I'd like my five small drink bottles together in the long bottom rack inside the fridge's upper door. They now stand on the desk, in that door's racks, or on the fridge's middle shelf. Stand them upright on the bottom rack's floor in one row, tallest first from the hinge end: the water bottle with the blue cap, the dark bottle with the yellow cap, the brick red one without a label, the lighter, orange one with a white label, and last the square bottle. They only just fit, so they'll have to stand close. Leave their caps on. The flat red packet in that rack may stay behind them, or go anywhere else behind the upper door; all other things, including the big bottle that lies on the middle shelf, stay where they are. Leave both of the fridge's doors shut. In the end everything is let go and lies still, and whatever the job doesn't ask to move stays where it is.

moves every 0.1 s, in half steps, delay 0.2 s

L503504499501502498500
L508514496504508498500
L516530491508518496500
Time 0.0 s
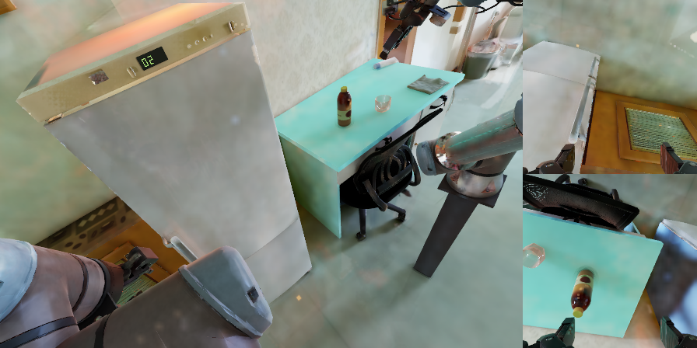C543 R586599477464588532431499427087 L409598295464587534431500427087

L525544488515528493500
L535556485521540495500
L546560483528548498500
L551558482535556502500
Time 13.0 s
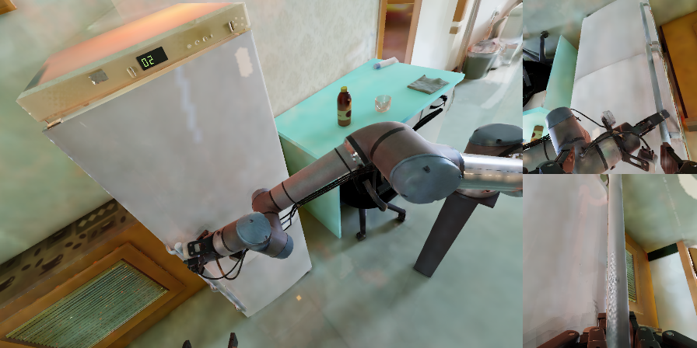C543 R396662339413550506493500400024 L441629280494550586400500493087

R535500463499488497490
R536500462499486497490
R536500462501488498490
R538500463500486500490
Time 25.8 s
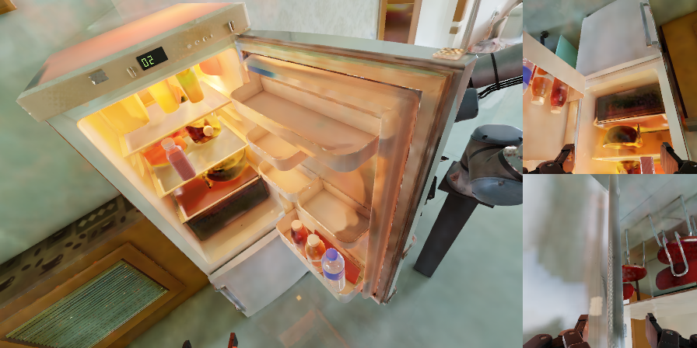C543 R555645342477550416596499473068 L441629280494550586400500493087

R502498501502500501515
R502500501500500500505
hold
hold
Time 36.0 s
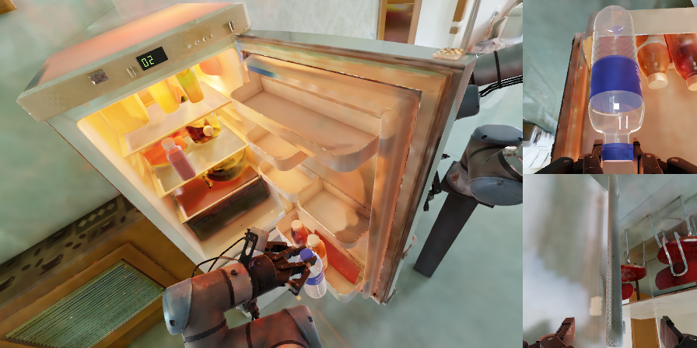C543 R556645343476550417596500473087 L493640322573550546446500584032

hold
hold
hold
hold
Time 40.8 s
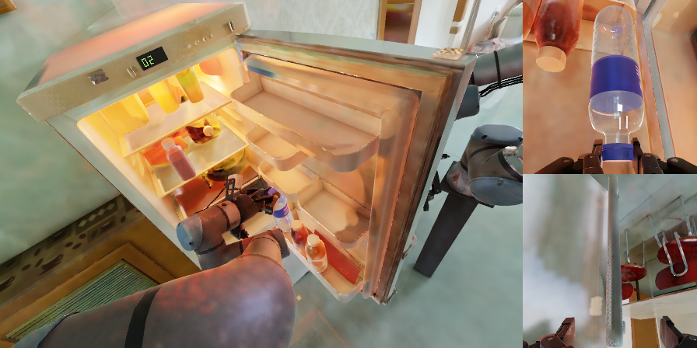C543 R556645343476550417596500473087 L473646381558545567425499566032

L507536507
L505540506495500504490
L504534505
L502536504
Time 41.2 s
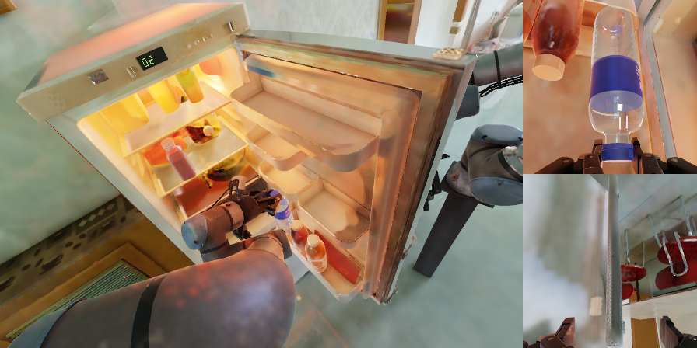C543 R556645343476550417596500473087 L474650382558547567425500566032

L502538501
L500534500
L498536499
L498540499
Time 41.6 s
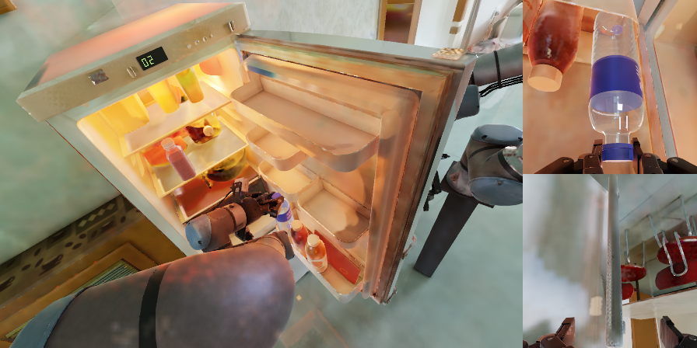C543 R556645343476550417596500473087 L474654382557549566425500566032

L498534499
L498538499
L498540499
L498534499
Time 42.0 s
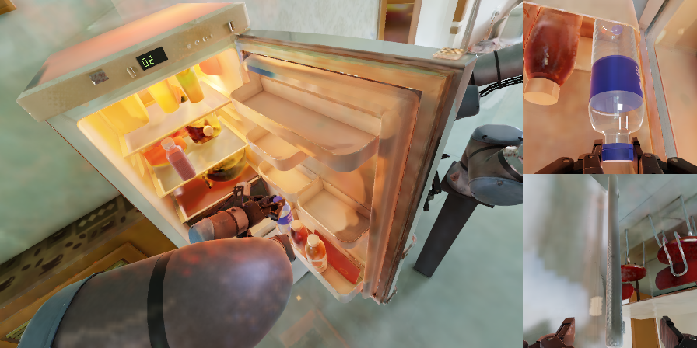C543 R556645343476550417596500473087 L474658382557549566425500566032

L498530499
L498526499
L498522499
L498520499
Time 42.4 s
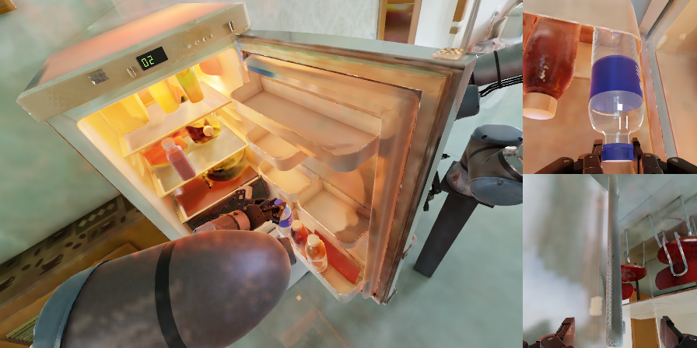C543 R556645343476550417596500473087 L474663382557549566425500566032

L498516499
L499514497
L501510498
L501506498
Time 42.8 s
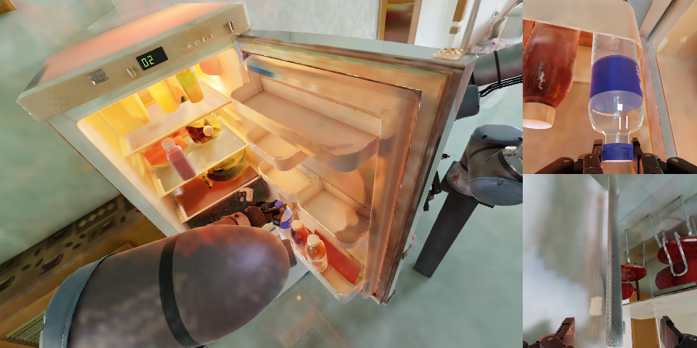C543 R556645343476550417596500473087 L474665382557549566425500566032

L500504500500500500518
L500502500500500500518
L500502500500500500518
L498502499500500500518
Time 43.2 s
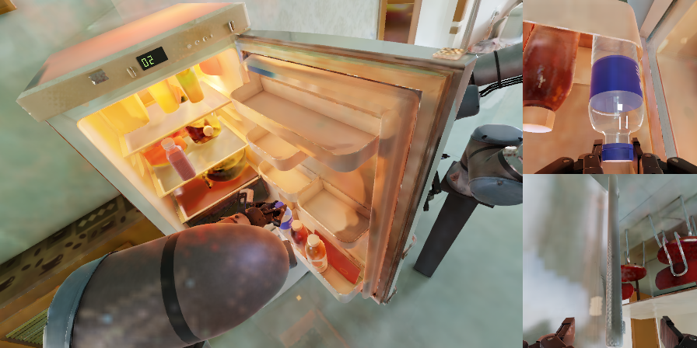C543 R556645343476550417596500473087 L474666382557549566425500566032

L498502499500500500514
hold
hold
hold
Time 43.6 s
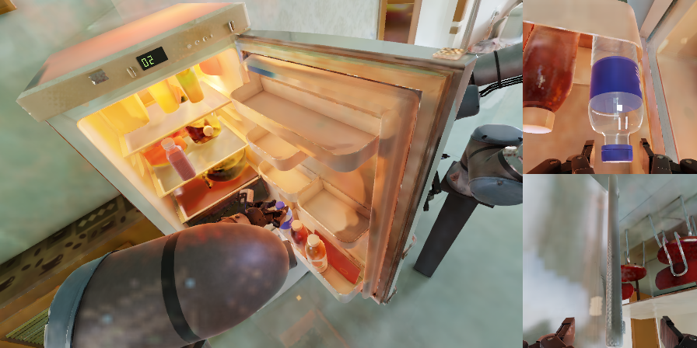C543 R556645343476550417596500473087 L474666382557549566425500566050

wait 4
L496486495
L491472489
L478454475
L469440464
L456430451
L449422440
L459438450
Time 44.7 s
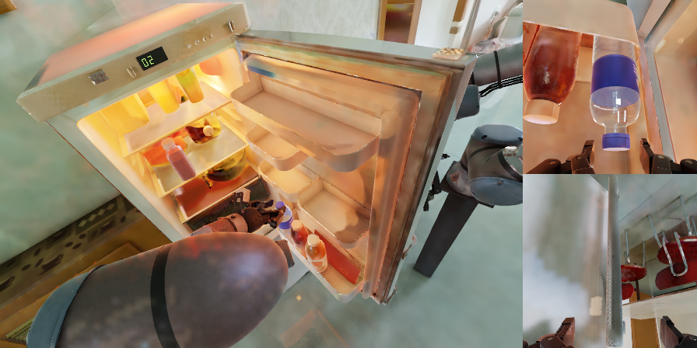C543 R556645343476550417596500473087 L472662379557549566425500566050

L472456464
L483474479
L491486489
L496492495
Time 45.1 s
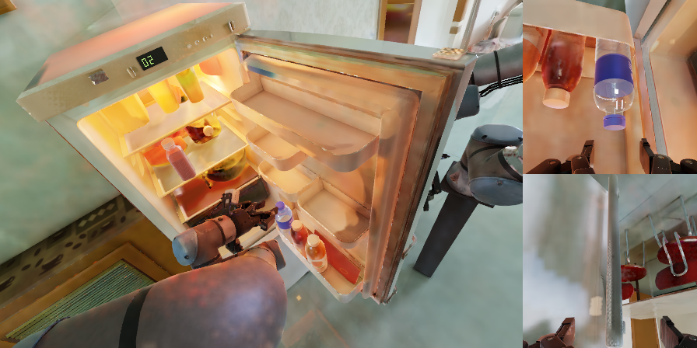C543 R556645343476550417596500473087 L466654373557549566425500566050

L499496497
hold
hold
hold
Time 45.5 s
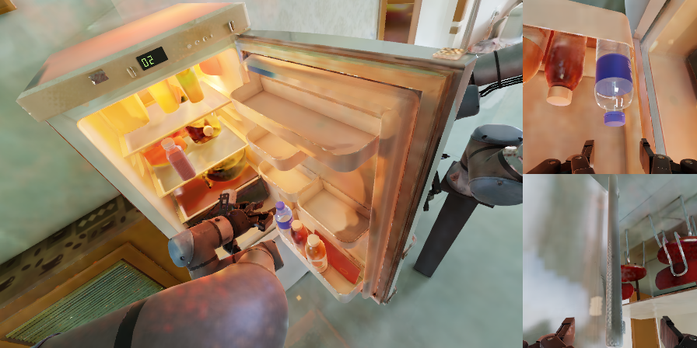C543 R556645343476550417596500473087 L466653372557549566425500566050

hold
L494500508499496502500
L475496526493488503500
L445486555488476504500
L408468585481460506500
L372446609477442509500
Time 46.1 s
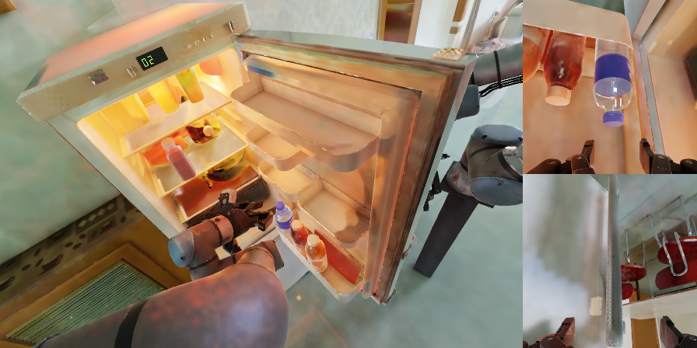C543 R556645343476550417596500473087 L465653373556550567423500564050

L339422625474426509500
L312392628476412510500
L292362622479402510500
L335384588485422507500
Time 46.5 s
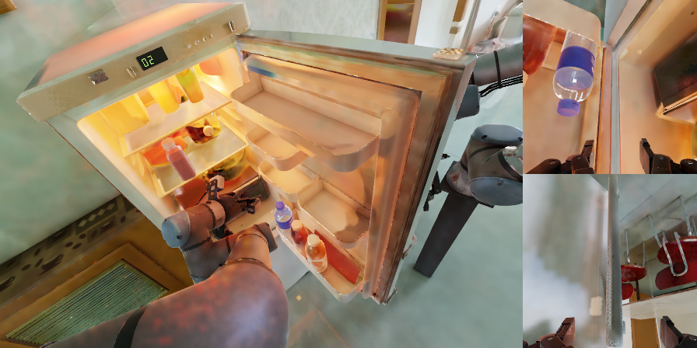C543 R556645343476550417596500473087 L449646388535559573409503542050

L329362572489418505500
L329344555495416504500
L321320542499410504500
L358352526501428503500
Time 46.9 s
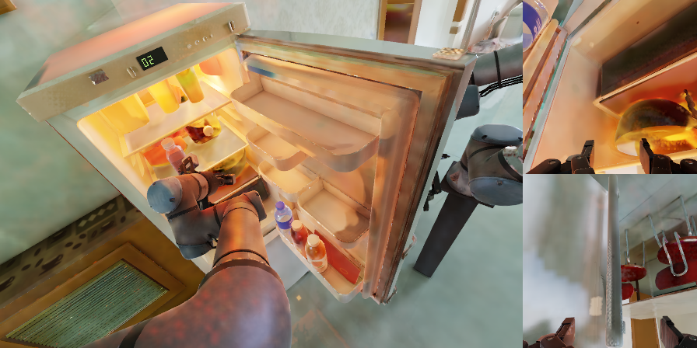C543 R556645343476550417596500473087 L429633398510564576401502511050

L366348512505430503500
L380352498505436503500
L394362492508442503500
L416384488508452503500
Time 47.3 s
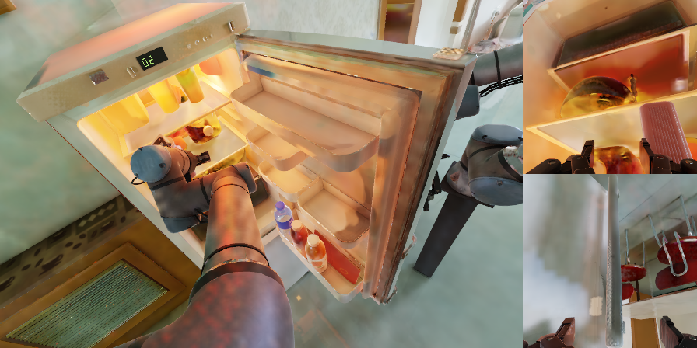C543 R556645343476550417596500473087 L410614402484564575402500479050

L444420490506468502500
L467450492503480502500
L482474495502490501500
L492486497
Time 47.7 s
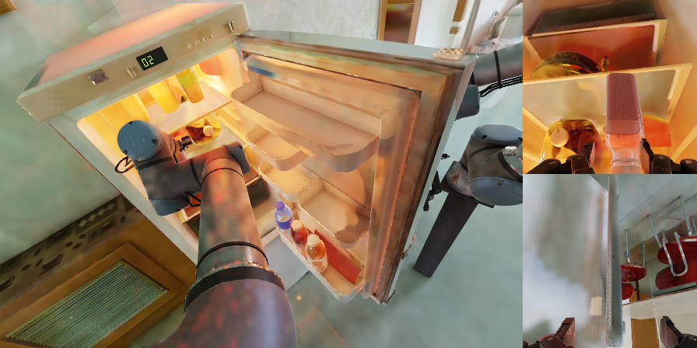C543 R556645343476550417596500473087 L400601401468562572409500459050

L497492498
L498494499
L498496499
hold
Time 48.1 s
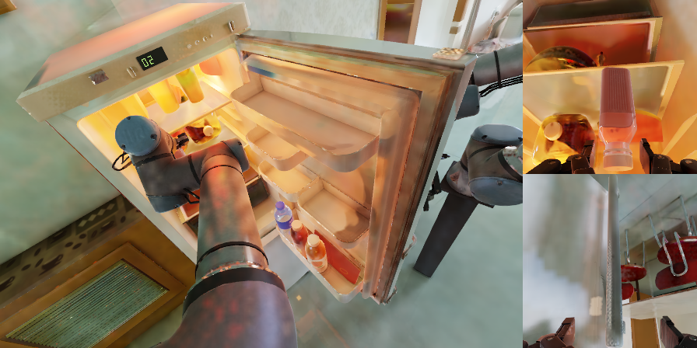C543 R556645343476550417596500473087 L398598401465562571410500456050

hold
hold
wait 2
L494508508500504500529
L489516516500506500529
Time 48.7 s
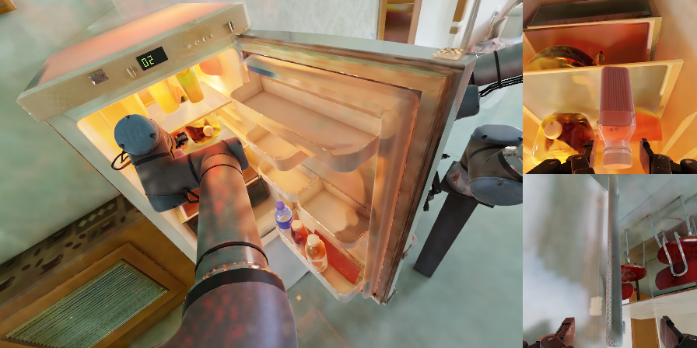C543 R556645343476550417596500473087 L398598401465561571410500456050

L485520521500508500529
L481528528500508500529
L480530530500510500516
L480530530500508500500
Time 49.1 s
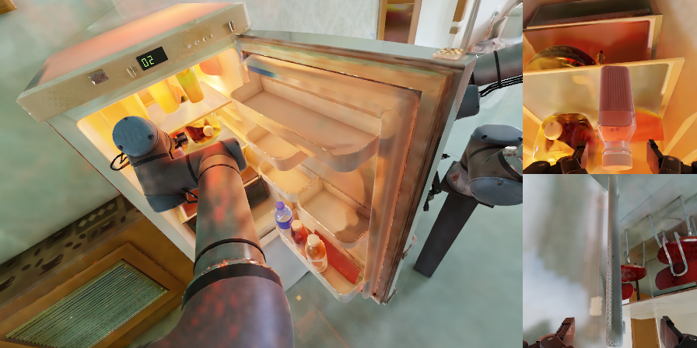C543 R556645343476550417596500473087 L397599402466561571409500458071

L480530532500508500500
L482532534500506500500
L484530530
L485530533
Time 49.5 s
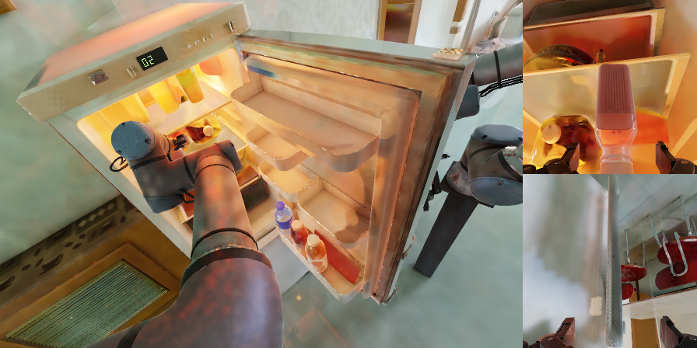C543 R556645343476550417596500473087 L395602406469561573408500461079

L486530534
L488528531
L487530533
L487530533
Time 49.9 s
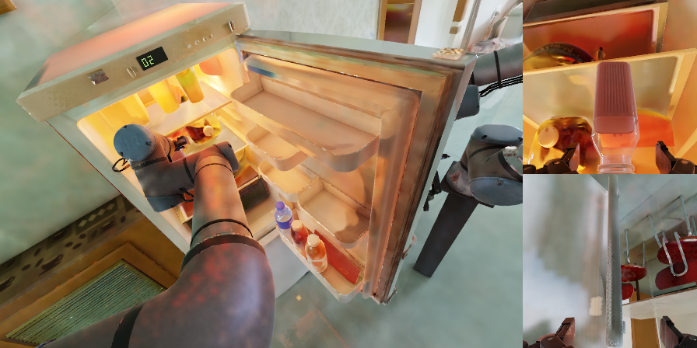C543 R556645343476550417596500473087 L393605410470561573407500462079

L488528531
L489524526
L492520522
L494516515
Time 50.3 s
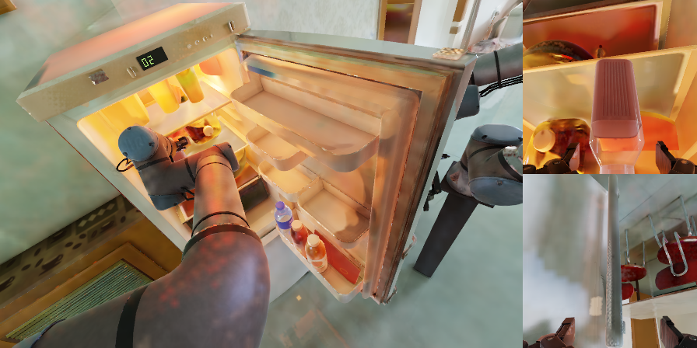C543 R556645343476550417596500473087 L391608413470561573407500462079

L495512511
L497510508498500499460
L498508506498500499460
L499506504498500499460
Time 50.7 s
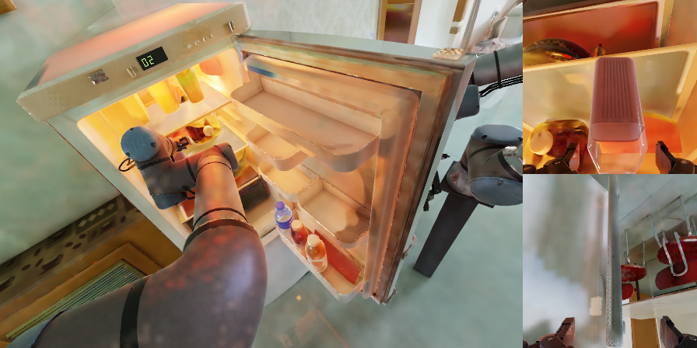C543 R556645343476550417596500473087 L391610415470561573407500462079

L501506503
L499506502500500500460
L500504500500500500460
L500504500500500500460
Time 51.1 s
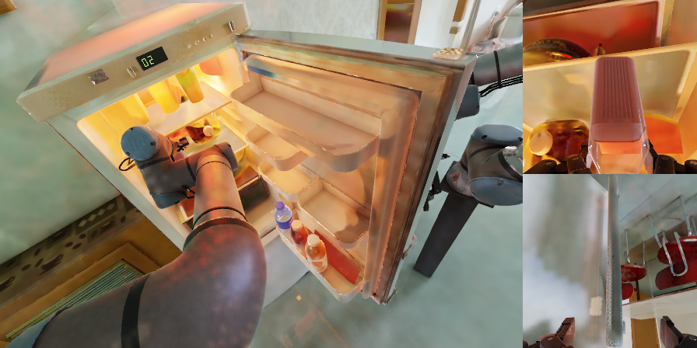C543 R556645343476550417596500473087 L390610415470562573407500462055

L500504500500500500460
L500504500
L501504498
L501504498
L501504498
L501498498
L501494498
L506492487
L509490477
L514490466
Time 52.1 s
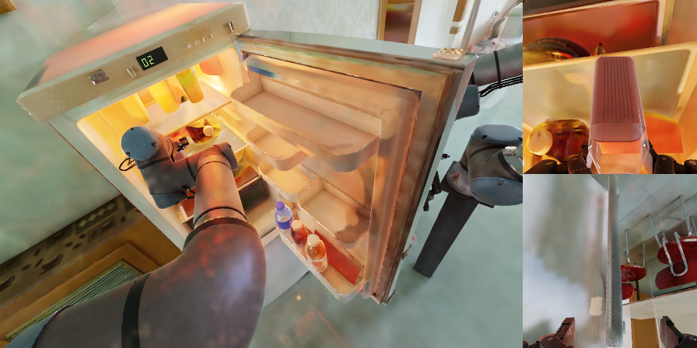C543 R556645343476550417596500473087 L390610415470561573407500462055

L516490460
L517490461
L517490461
L516490462
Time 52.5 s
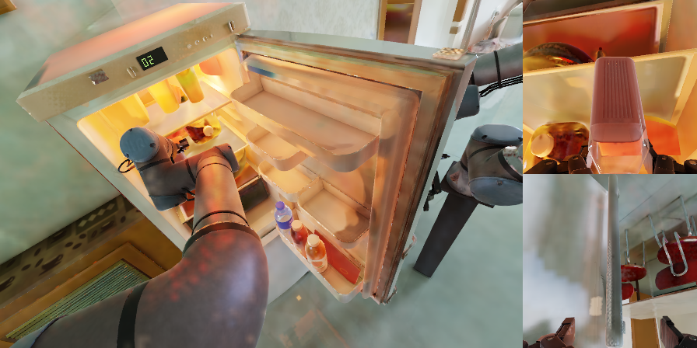C543 R556645343476550417596500473087 L392610412470562573407500462055

L515490464
L514490469
L512490472
L511490474
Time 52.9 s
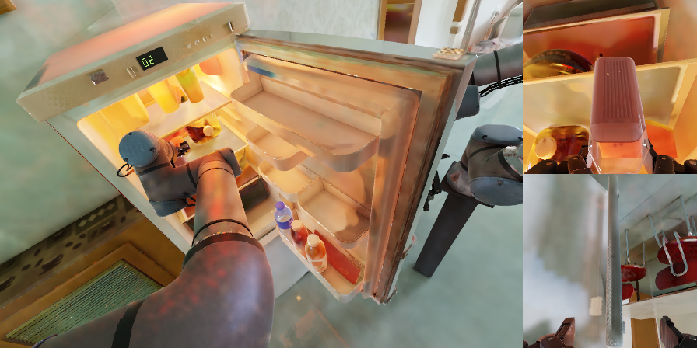C543 R556645343476550417596500473087 L393610408470562573407500462055

L511490476
L510490478
L509490480
L508490481
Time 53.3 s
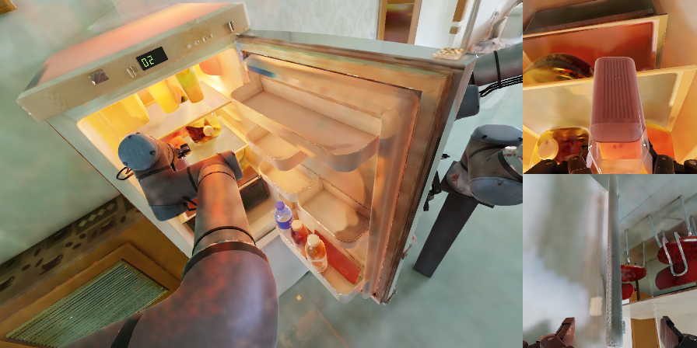C543 R556645343476550417596500473087 L395610405470562573407500462055

L507490483
L507490486
L506490487
L506492487
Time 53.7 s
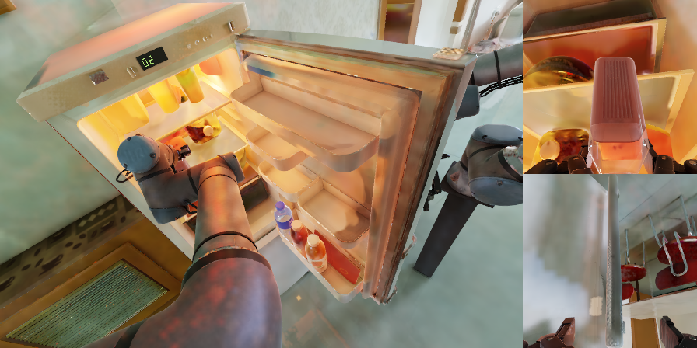C543 R556645343476550417596500473087 L395609403470562573407500462055

L505492489
L505492489
L505492489
L505490489
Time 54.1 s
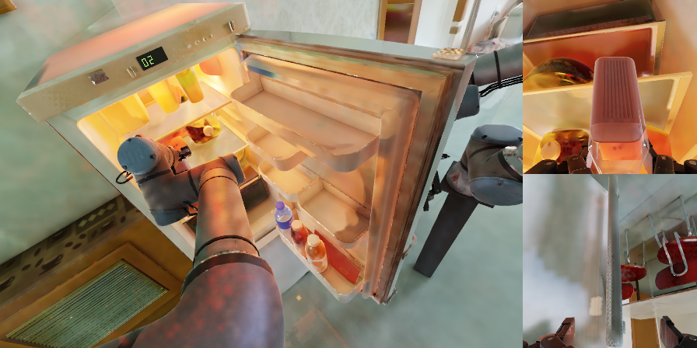C543 R556645343476550417596500473087 L396609401470562573407500462055

L505490489
L504490491
L504490491
L504492491
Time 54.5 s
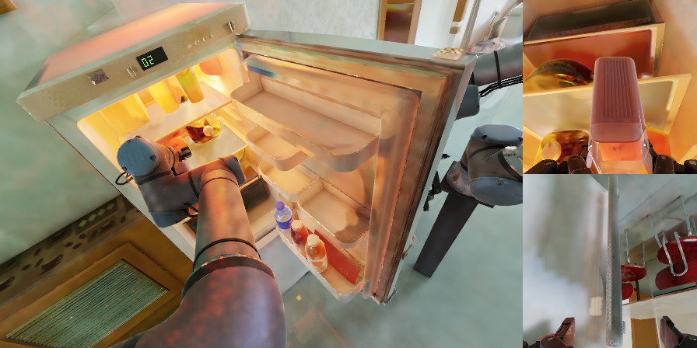C543 R556645343476550417596500473087 L396609400470562573407500462055

L504492491
L504492491
L504492491
L503492492
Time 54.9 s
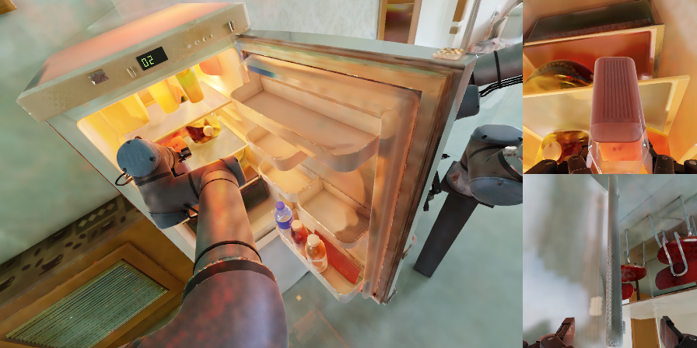C543 R556645343476550417596500473087 L397609399470562573407500462055

L505492493
L503492495
L502490497
L502490497
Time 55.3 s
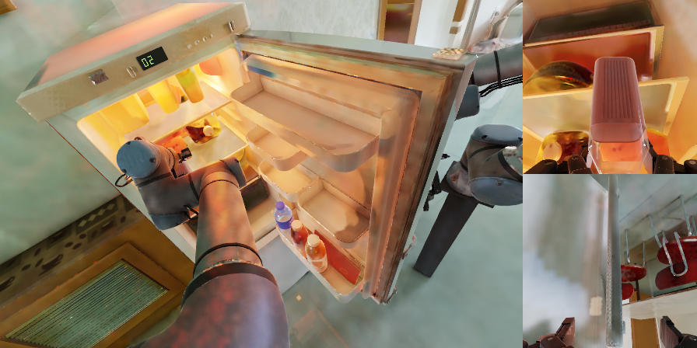C543 R556645343476550417596500473087 L397609399470562573407500462055

L501490498
L501492498
L501494498
hold
hold
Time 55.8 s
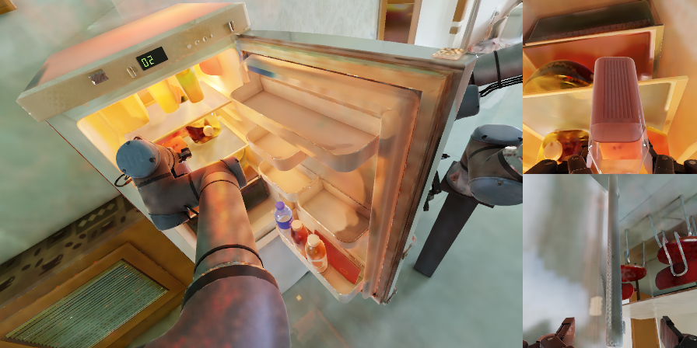C543 R556645343476550417596500473087 L397608398470562573407500462055

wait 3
L511508498498504499490
L541526489494514501490
L587552472489532502490
L643582450484552501490
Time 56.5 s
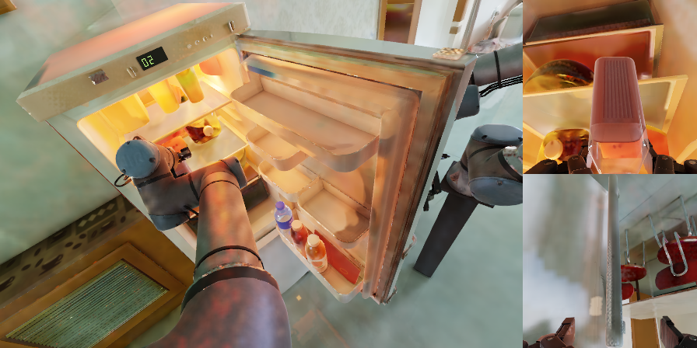C543 R556645343476550417596500473087 L398609398471562573407500463055

L698612420481572504490
L668594431484562501490
L703612402484576501490
L732628368484588501490
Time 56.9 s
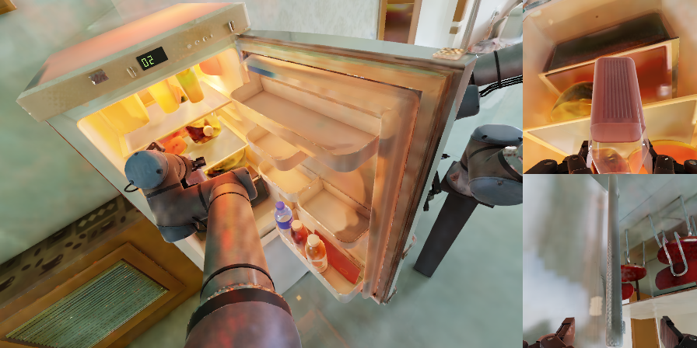C543 R556645343476550417596500473087 L412617393484566574402497481055

L691604388489572502490
L721620351490584500490
L661588385494562498490
L693604346495576497490
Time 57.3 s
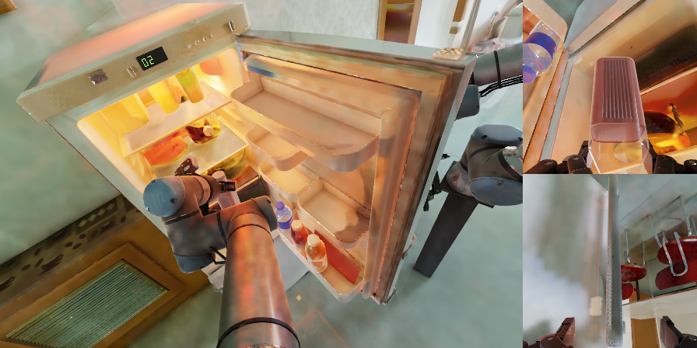C543 R556645343476550417596500473087 L437631380507570571401496513055

L644578378498558496490
L677594338499572494490
L695604301503582492490
L659584332503568492490
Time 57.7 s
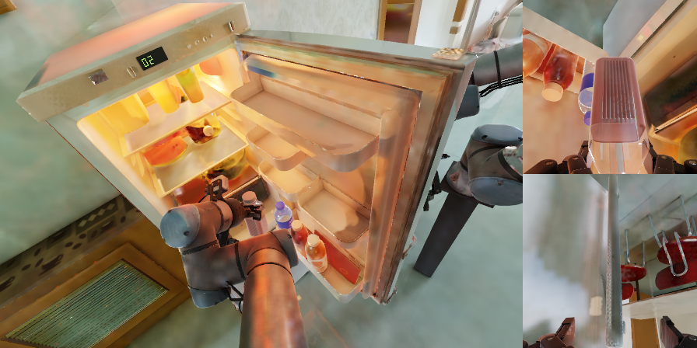C543 R556645343476550417596500473087 L461644362529572563410498544055

L666588308505574489490
L657584300509572487490
L620564342508556488490
L613560340508554488490
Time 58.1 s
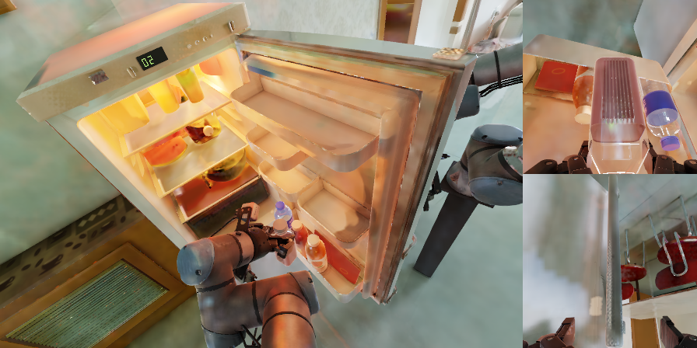C543 R556645343476550417596500473087 L479653343547570553425500567055

L593550358508546488490
L573540383507538490490
L551526419506526492490
L530516450503516495490
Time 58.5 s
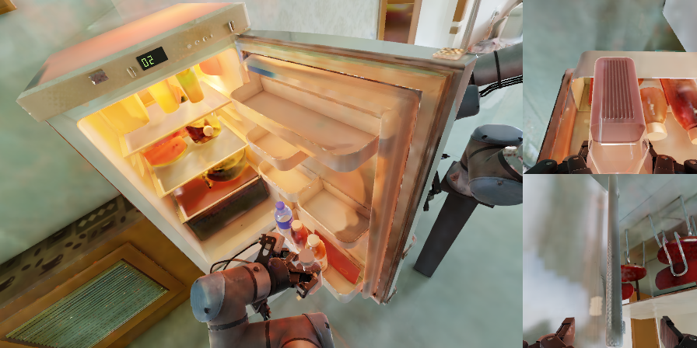C543 R556645343476550417596500473087 L494661323562566543443500582055

L516508472502508497490
L509504487
L505502493
hold
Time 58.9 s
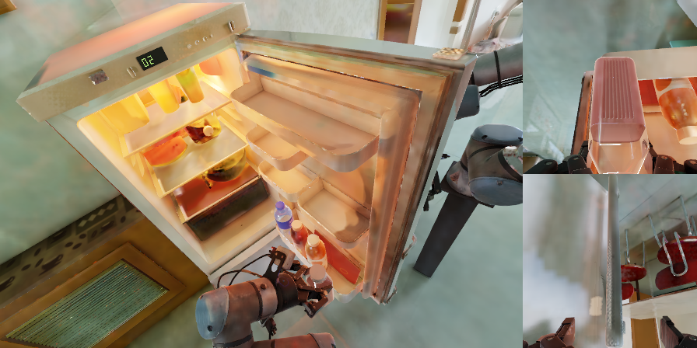C543 R556645343476550417596500473087 L498664315567564538450500587055

hold
hold
hold
hold
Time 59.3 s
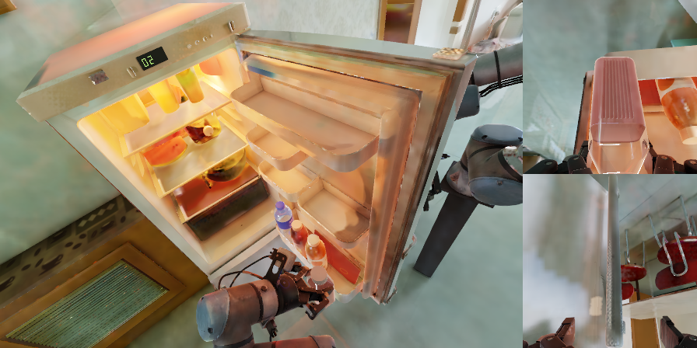C543 R556645343476550417596500473087 L499664315568563538451500587055

L509500508
L519500515
L520500516
L527502521
L531502522
L526502518
L530502520
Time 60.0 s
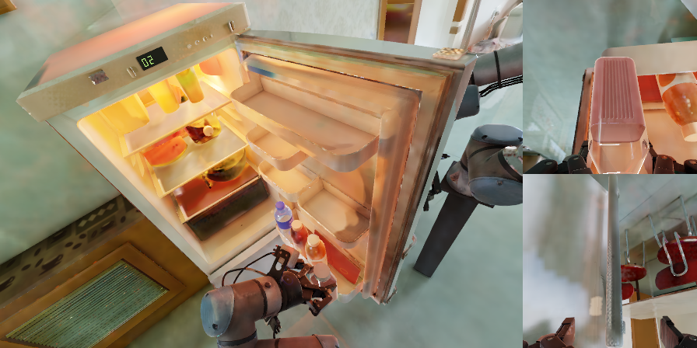C543 R556645343476550417596500473087 L501664317568563538451500587055

L531502522
L526502518
L529502522
L530502523499500502490
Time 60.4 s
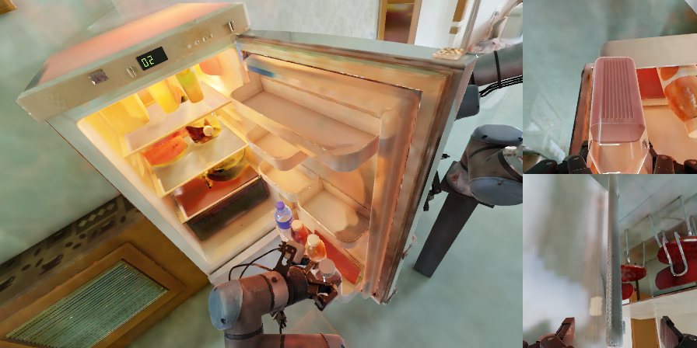C543 R556645343476550417596500473087 L505664319568563538451500587055

L527502521
L530500523
L532500524
L527500521
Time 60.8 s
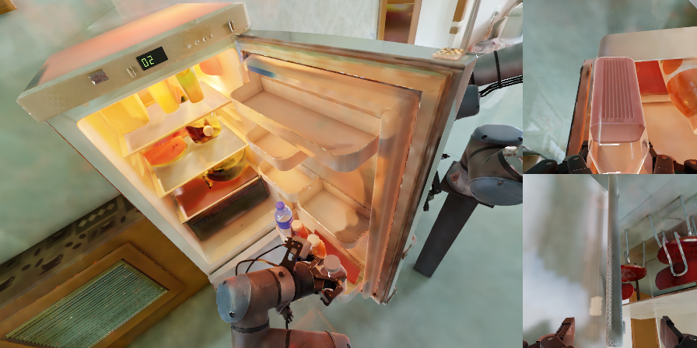C543 R556645343476550417596500473087 L509664321567563538451500587055

L529504522
L529506522
L525516520
L520524516
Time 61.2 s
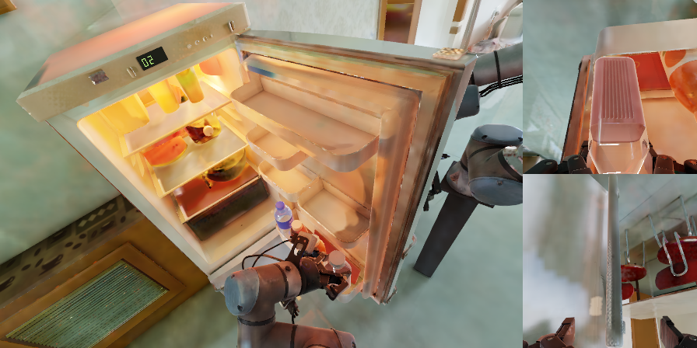C543 R556645343476550417596500473087 L512664324567564538451500587055

L514534512
L508542506
L503538502
L502540501
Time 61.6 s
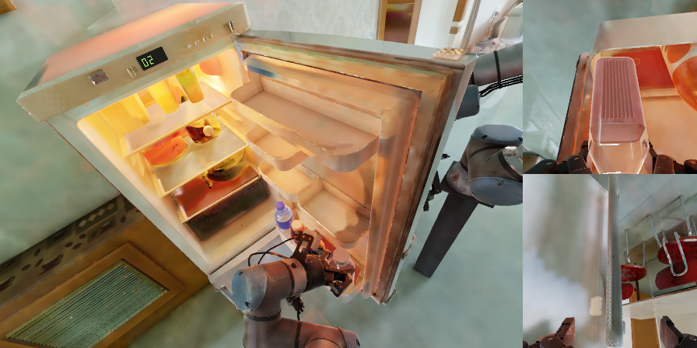C543 R556645343476550417596500473087 L515667326567564538451500587055

L500542500
L500534500
L500538500
L498540499
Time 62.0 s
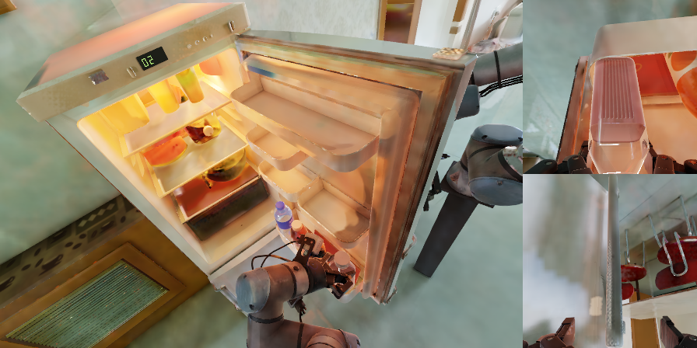C543 R556645343476550417596500473087 L515672326567564538451500587055

L498534499
L498538499
L497540501
L497534501
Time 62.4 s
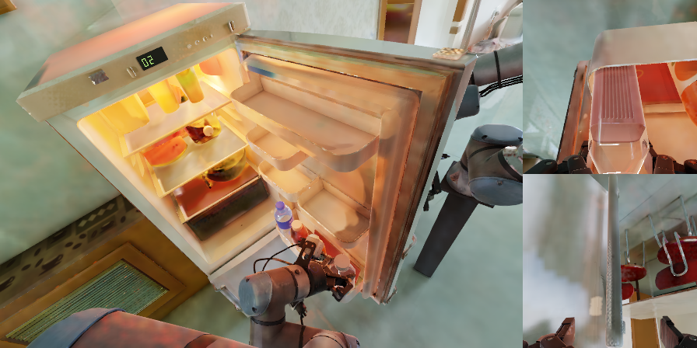C543 R556645343476550417596500473087 L515676326567564538451500587055

L497538501
L498540499
L500534500
L500538500
